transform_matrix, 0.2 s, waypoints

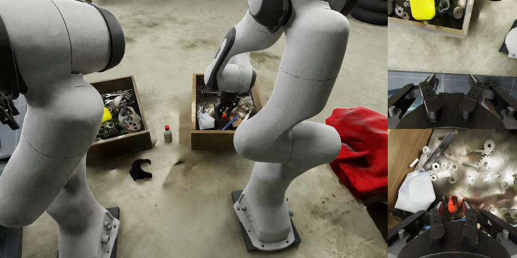R 429 -260 73, 0 9 -100, 43 -90 -8, 44. L 292 503 273, 0 0 -100, -94 -34 -1, 70. Camera -356 -4 794, 70 -10 -71, -14 -99 0
right matrix: 0.902 0.433 0.002 0.429 0.431 -0.898 0.093 -0.260 0.042 -0.083 -0.996 0.073; gripper: 0.044
left matrix: 0.343 -0.940 0.004 0.292 -0.940 -0.342 0.005 0.503 -0.003 -0.006 -1.000 0.273; gripper: 0.070

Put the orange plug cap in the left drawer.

right matrix: 0.902 0.431 0.004 0.430 0.429 -0.899 0.088 -0.261 0.042 -0.078 -0.996 0.074
left matrix: 0.335 -0.942 -0.003 0.291 -0.942 -0.335 -0.001 0.504 0.000 0.004 -1.000 0.273
